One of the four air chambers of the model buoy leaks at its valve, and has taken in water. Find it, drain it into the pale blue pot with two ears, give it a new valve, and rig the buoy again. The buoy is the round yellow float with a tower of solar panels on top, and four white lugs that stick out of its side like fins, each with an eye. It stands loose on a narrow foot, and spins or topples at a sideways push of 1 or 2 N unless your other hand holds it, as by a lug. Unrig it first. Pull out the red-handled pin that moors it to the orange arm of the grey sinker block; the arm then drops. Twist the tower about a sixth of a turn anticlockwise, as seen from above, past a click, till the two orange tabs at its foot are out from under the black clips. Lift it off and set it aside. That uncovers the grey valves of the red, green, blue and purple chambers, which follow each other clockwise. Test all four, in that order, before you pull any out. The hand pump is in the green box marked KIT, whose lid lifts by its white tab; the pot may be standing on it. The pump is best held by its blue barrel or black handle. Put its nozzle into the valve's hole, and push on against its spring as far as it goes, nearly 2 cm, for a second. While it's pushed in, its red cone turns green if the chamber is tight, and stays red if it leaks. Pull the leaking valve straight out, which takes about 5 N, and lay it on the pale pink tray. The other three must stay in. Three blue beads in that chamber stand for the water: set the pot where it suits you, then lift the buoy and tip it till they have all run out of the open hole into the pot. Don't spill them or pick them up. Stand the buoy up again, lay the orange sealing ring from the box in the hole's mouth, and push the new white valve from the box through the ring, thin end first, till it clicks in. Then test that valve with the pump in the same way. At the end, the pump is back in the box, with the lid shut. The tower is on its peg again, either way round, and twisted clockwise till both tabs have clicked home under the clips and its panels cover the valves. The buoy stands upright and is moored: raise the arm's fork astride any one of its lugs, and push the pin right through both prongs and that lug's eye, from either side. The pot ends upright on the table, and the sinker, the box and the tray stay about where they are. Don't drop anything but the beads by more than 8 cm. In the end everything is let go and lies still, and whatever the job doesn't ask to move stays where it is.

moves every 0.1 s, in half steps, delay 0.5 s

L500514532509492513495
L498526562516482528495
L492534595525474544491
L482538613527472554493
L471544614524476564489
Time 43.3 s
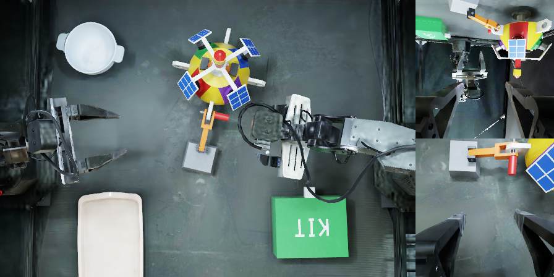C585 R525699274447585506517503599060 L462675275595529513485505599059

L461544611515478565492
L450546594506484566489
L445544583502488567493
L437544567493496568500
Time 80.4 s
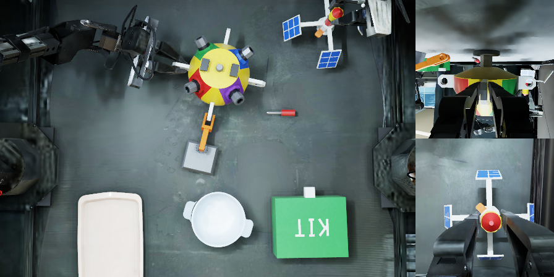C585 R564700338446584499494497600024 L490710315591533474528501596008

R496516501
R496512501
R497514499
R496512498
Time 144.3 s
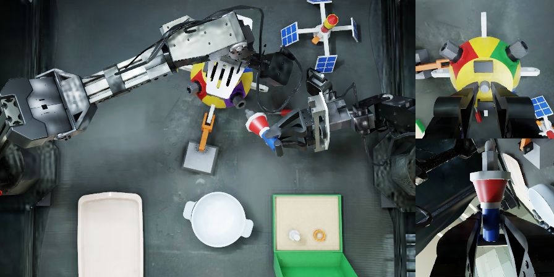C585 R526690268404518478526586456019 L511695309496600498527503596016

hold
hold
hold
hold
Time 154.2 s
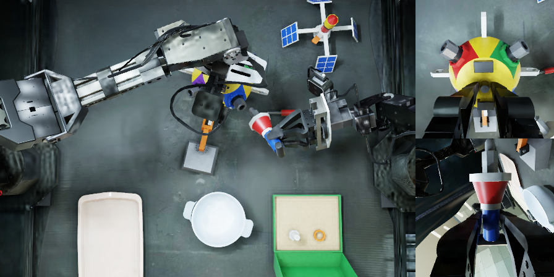C585 R527691268405519477527588460019 L511697303497600502595503470016

L502498496
L506496494
L504498492
L504500492
L504498492
L502498496
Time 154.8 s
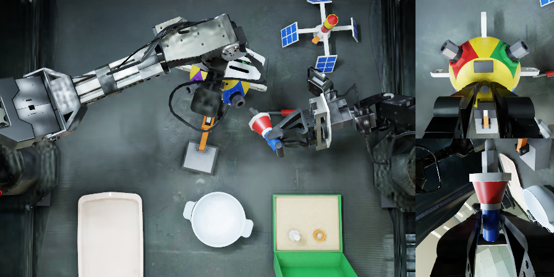C585 R527691268405519477527588460019 L510697305497600502596504471016

L504498495
L504500495
L502498496
L502498496
R507494488 L502498496502502499535
R511488481 L502500496500500500535
R524486467518502502490 L499498503502500499528
R534490460536504503490 L498502504501498502508
R544502461557504502490 L498490504
R551514468568504500490 L498478504
R555526482574504496490 L501456504
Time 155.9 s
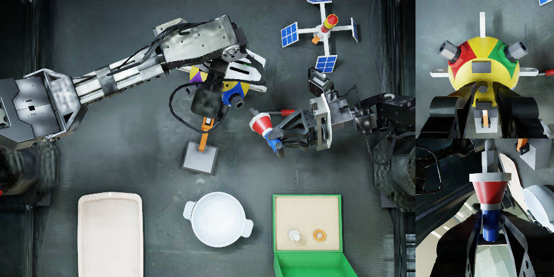C585 R528690268405519477527588460019 L510697304497600502596503471031

R555534492574504491490 L498448504
R545540506572504485490 L494442526512480489500
R535544513571502481490 L488446549524462482500
R517540525569498473490 L482436566533450470500
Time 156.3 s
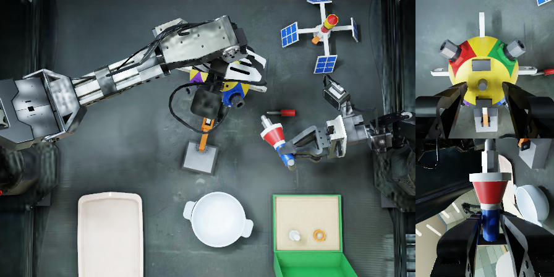C585 R535689262404522485524596489019 L510694304497600503596503471049

R504538531567496467490 L473432574534446465500
R486534536565492461490 L463432573535448459500
R472524533560488457490 L458432574536450456500
R464528529552482452490 L448434574534452453500
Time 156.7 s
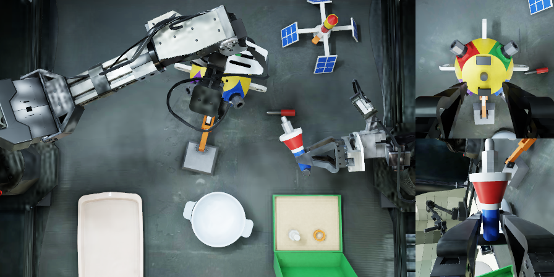C585 R543694264405531500529589535019 L510684307503600509598499480049

R460530527547478449490 L442438571531456450500
R457536522542470445490 L428446575529458447500
R454540517540464441490 L420454581526458446500
R450546505526460442490 L402466583523460445495
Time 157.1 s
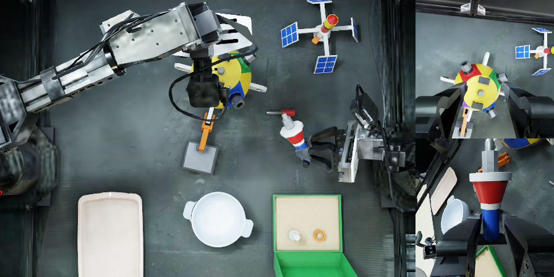C585 R543700270414549512542558569019 L506670318520592534596475509049

R450552498517460443490 L390474584522462444495
R456564489508464451490 L378492577520466443494
R463570484506466462490 L370508571515470444500
R476562490501480480490 L368532558507476447500
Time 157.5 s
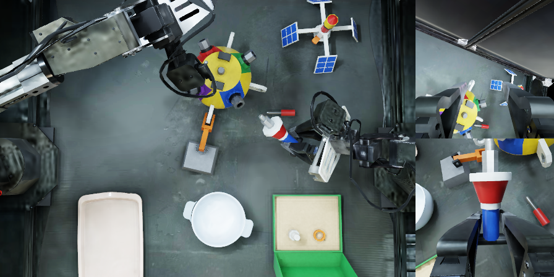C585 R537706275431571517541518590019 L495656331537574556577442526049

R487552495499492491490 L369552545501482448500
R489532502 L418584524486498447495
R489520502 L465604509473512446495
R494516502 L522616490458524449495
